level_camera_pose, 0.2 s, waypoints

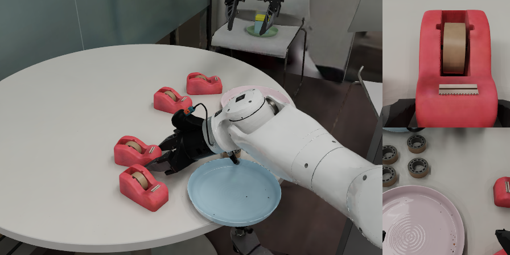R 139 361 969, -26 75 -61, -92 0 40, 72. L -91 547 676, -81 55 23, 27 0 96, 50. Camera 562, 0 57 82, 100 0 0
R535590492474575439408500540072 L477637419419555523527500596050

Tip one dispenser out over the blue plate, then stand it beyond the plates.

L477637419419555523527499596008
